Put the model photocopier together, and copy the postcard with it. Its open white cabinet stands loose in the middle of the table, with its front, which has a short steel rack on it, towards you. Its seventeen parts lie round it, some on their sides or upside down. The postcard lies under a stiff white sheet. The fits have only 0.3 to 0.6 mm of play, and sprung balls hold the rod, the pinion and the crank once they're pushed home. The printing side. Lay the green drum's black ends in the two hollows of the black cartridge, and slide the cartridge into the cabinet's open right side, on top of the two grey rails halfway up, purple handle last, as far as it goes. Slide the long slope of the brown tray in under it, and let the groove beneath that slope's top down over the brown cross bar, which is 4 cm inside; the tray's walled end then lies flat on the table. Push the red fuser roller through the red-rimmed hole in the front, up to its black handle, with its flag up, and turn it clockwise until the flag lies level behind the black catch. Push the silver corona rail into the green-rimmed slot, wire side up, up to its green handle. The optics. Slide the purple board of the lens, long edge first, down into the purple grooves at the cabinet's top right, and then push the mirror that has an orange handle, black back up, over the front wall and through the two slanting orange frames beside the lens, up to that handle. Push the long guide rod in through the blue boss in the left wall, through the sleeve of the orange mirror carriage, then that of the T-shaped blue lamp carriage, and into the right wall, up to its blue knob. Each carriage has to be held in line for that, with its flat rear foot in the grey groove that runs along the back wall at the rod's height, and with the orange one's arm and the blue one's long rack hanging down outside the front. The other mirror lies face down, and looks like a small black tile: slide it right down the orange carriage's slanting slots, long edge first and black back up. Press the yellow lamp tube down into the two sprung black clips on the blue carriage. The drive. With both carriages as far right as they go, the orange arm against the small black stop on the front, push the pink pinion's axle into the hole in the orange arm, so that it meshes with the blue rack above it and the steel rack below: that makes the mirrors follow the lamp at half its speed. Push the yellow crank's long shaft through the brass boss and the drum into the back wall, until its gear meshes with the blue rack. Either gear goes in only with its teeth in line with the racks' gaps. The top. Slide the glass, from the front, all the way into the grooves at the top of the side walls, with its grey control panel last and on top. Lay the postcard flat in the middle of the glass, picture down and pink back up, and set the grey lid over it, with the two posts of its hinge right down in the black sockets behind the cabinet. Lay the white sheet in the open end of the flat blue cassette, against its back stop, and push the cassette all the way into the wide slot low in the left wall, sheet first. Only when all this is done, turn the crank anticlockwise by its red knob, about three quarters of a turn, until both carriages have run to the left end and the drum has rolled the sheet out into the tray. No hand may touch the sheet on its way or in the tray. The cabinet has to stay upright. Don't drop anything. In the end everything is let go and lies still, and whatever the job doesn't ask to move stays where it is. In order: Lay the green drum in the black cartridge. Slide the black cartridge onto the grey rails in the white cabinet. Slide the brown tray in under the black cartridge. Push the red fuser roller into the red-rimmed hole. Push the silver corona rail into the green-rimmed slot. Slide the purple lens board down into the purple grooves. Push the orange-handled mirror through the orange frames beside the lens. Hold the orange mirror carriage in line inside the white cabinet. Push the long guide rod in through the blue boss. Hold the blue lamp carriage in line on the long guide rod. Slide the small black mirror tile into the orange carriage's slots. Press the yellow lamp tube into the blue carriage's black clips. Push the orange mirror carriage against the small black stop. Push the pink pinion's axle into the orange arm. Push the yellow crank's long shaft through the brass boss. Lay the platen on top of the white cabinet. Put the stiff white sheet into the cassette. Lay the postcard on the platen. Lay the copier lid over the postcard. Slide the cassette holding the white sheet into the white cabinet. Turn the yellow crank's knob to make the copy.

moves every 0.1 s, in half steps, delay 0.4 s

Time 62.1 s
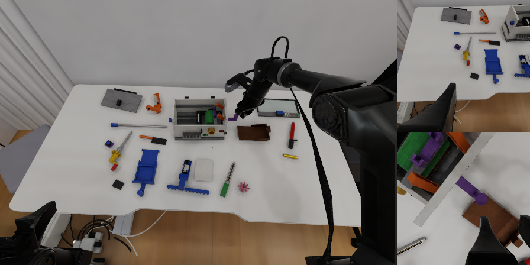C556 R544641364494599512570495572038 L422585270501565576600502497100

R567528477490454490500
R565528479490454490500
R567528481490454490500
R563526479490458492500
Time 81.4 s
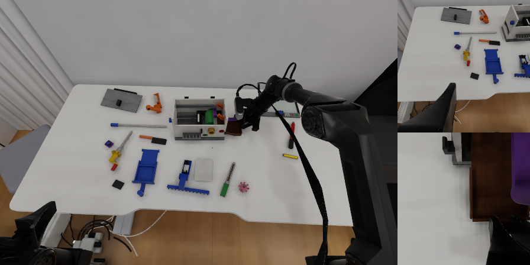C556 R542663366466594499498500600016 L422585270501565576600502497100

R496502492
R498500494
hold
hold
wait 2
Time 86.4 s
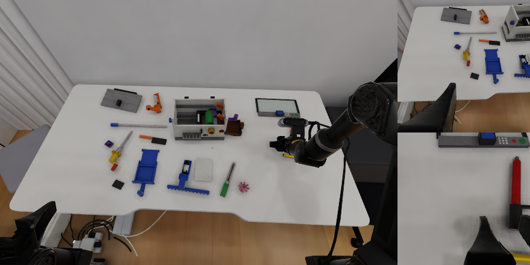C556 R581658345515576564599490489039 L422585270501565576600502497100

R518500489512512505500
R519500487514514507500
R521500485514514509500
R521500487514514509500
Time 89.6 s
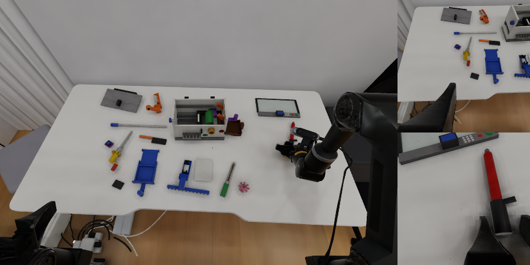C556 R591667345521566572594505467039 L422585270501565576600502497100

R500500504
hold
hold
R500500500500500500461
R500500500500500500461
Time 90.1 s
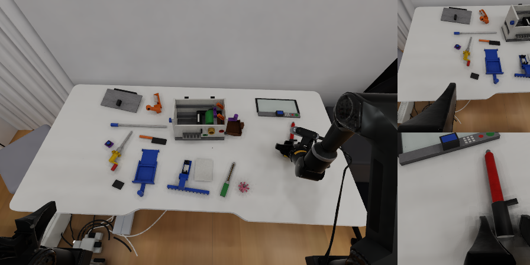C556 R590667346521566572595505468039 L422585270501565576600502497100

R500500500500500500477
R500500500500500500483
R500500500500500500483
R500500500500500500483
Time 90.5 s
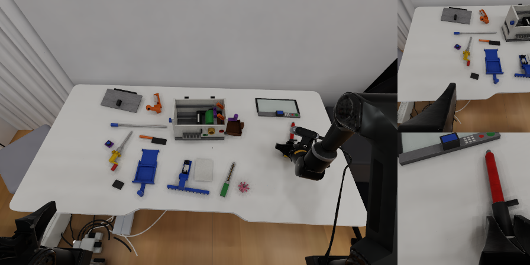C556 R590667346521566572595505468021 L422585270501565576600502497100

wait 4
R500482500
R500466500
R500452498
R502444498
R481454487502498494490
R459468478500496490490
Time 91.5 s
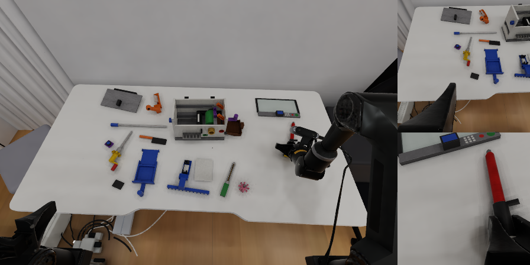C556 R590666346521567571595505468018 L422585270501565576600502497100

R438476469499492486490
R428474467501490484490
R439472475503492484490
R439472475505494484490
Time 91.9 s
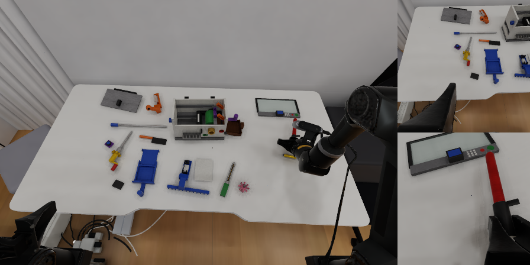C556 R588659345521567571595503469018 L422585270501565576600502497100

R437472473505494484490
R434470469505494482490
R457474478505496488490
R457474478505496486490
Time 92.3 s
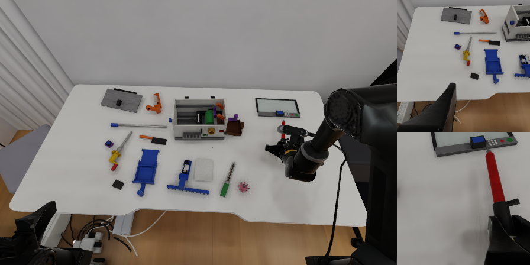C556 R575657340521567571597495476018 L422585270501565576600502497100

R449474474503496486490
R434474469503492482490
R457478478503494488490
R457480476501496488490
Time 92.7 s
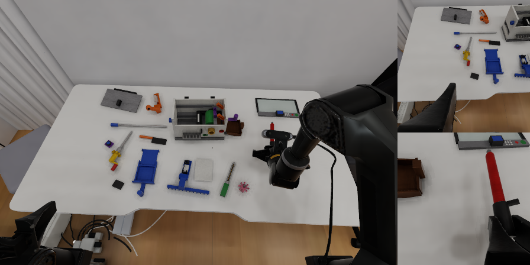C556 R566656336522566572597488481018 L422585270501565576600502497100

R449480474501496486490
R432480467501494484490
R451484480502496490490
R451484480504496490490
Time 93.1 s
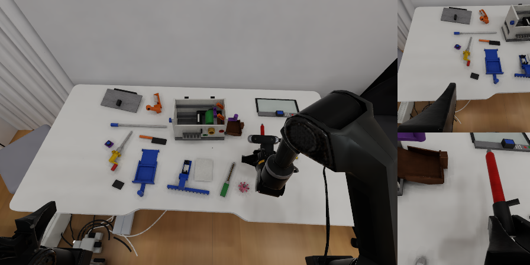C556 R556653332523564573597480486018 L422585270501565576600502497100

R443484477501496488490
R428484469501494484490
R451488478501496488490
R453492476501496488490
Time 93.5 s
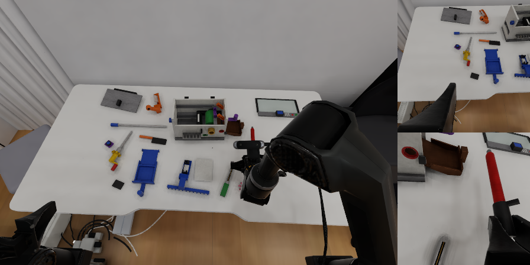C556 R546652327525563574596473491018 L422585270501565576600502497100

R451498474501496488490
R445498473501494486490
R465496482502496490490
R475500487504498490490
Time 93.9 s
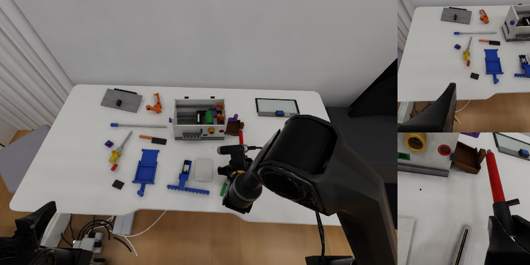C556 R536650323525561575594467496018 L422585270501565576600502497100

R477502489504498490490
R477504489504498490490
R479502489504498492490
R490498494506500494490
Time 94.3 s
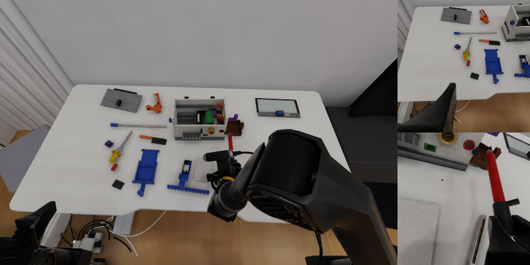C556 R527651319525561575592462500018 L422585270501565576600502497100

R496498504506502496490
R498500510506502496490
R499502512506502496490
R501504514504502496490
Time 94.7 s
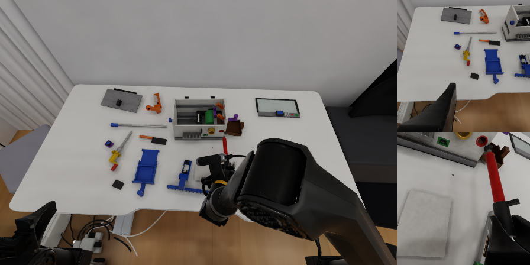C556 R523653317525561575591458503018 L422585270501565576600502497100

R501504514504502496490
R503502512506502496490
R504500510506502496490
R508496508506502496490
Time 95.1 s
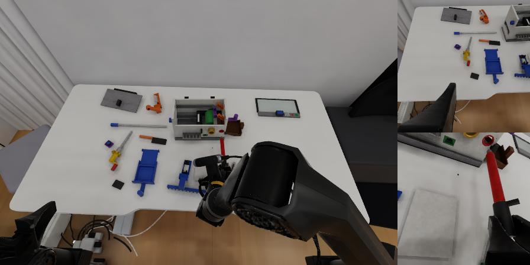C556 R521655318525561575591458503018 L422585270501565576600502497100

R508492508506502498490
R506490508506504498490
R508490508506502498490
R508490508506502498490
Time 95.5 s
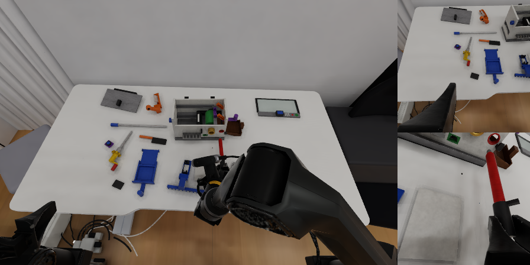C556 R520656319525561575590457504018 L422585270501565576600502497100

R508492506
R504496502
hold
hold
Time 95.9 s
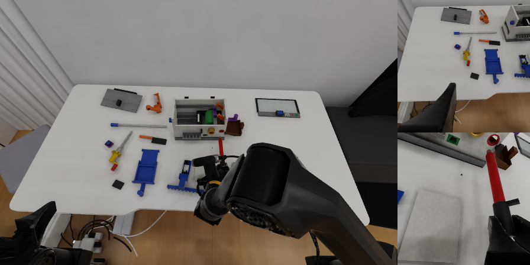C556 R520656319526560576590457503018 L422585270501565576600502497100

hold
hold
R502500506
R505498512
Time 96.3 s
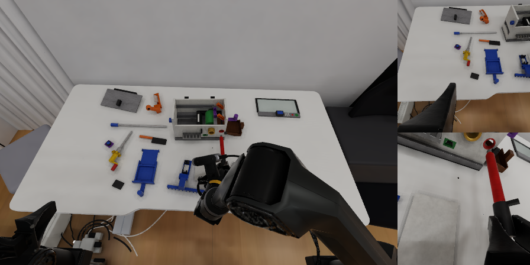C556 R521655320527558577590456502018 L422585270501565576600502497100

R505498518
R501498520
R497498516
R493498518
R493498518
R493498520
R493500514
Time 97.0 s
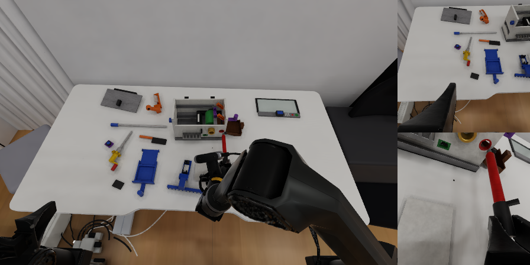C556 R523655322528558576590456500018 L422585270501565576600502497100

R492500510
R494502506
R496502504
R496502504
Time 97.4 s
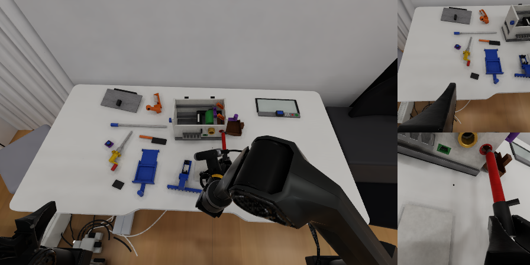C556 R522655324528558577589455501018 L422585270501565576600502497100

R496502504
R496502504
hold
hold
hold
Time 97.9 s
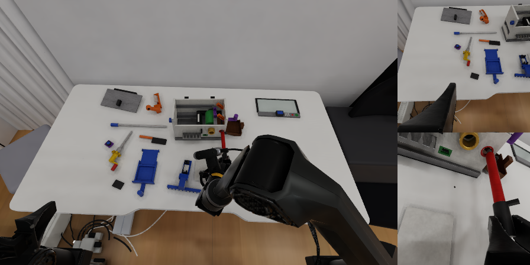C556 R522655325527558577590456501018 L422585270501565576600502497100

hold
hold
R496498510
R497498524
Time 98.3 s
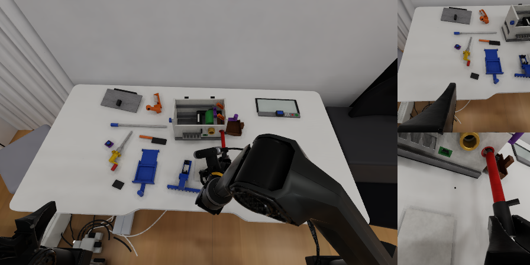C556 R522655325527558577590456501018 L422585270501565576600502497100

R498498544
R501498556
R501498564
R501498564
R502500544
R502500536
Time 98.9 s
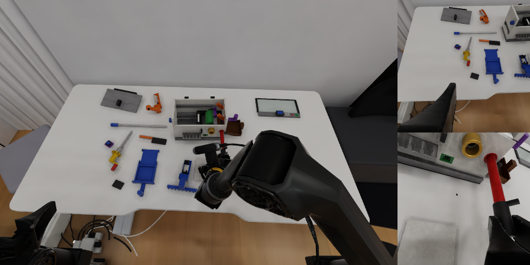C556 R521655331527559576590457502018 L422585270501565576600502497100

R502500532
R500500534
R501500530
R501500518
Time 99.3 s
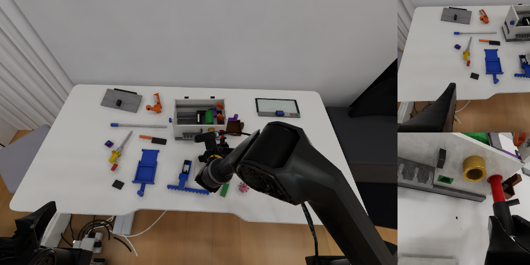C556 R521655340527559576590457502018 L422585270501565576600502497100

R501500514
R501500514
R501500514
R501500516
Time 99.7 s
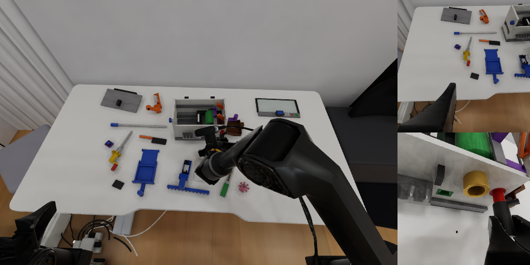C556 R521655344527559576590457502018 L422585270501565576600502497100

R501500516
R501500516
R500500510
R502500506
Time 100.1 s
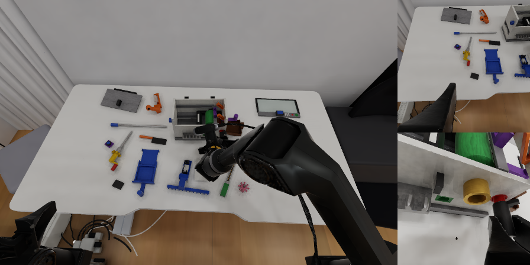C556 R521655347527559576590457502018 L422585270501565576600502497100

R500500504
R500500504
R502500504
R502500504
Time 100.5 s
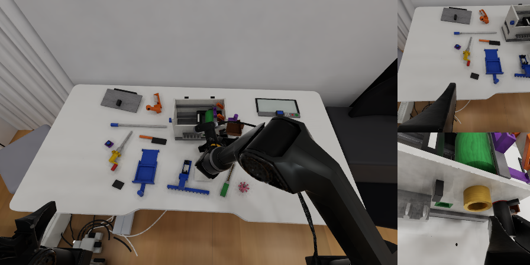C556 R521655348527559576590456502018 L422585270501565576600502497100

R500500504
R500500504
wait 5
R502500504499500514490
R502502504499500530490
R502504504498500542490
R502502504498498548490
R502502504498498550490
R502502504498500550490
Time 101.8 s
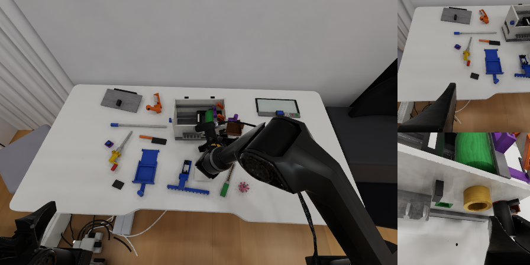C556 R521655348524560576592461502018 L422585270501565576600502497100

R502502504498500550490
R502502504500500550490
R502502504500500550490
R502500504500500550490
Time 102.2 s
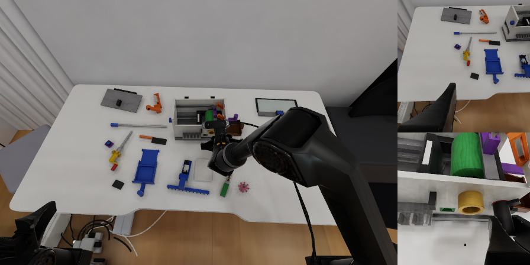C556 R521655348509565576599484502018 L422585270501565576600502497100

R502502504500500550490
R504500504500500550490
R504500504500502550490
R504500504500502550490
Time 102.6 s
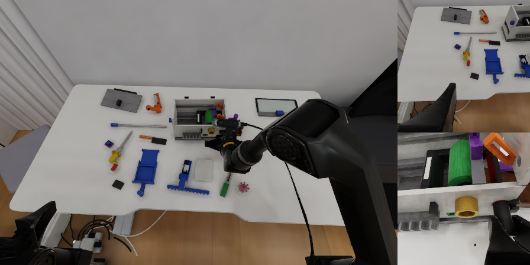C556 R520655348491565575599512502018 L422585270501565576600502497100

R504500504502502552490
R504500504500502552490
R504500504500502552490
R504500504500502550490
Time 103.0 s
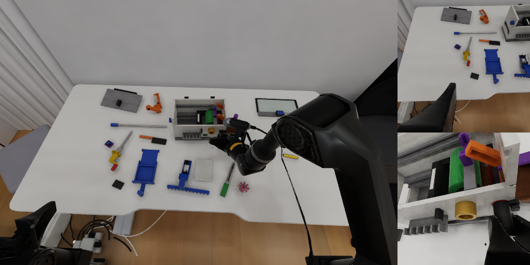C556 R520655348473561575593538503018 L422585270501565576600502497100

R502502504500504536490
R504502504497506524490
R504502502497506512490
R504502502496506508490
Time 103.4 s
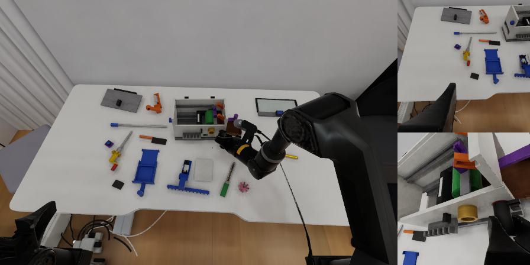C556 R520655348457551574580560504018 L422585270501565576600502497100

R506502504496508508490
R506502504496508508490
R504502502498506506490
R504502502498506506490
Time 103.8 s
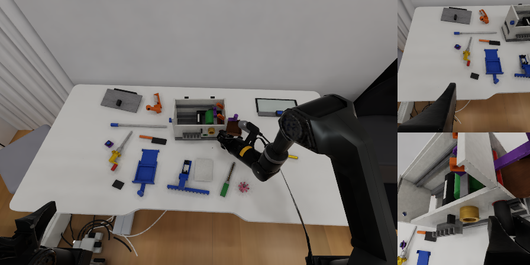C556 R519655348452547574573568505018 L422585270501565576600502497100

R504502502498506506490
R504502502498504504490
R504502502498504504490
R504502502496504504490
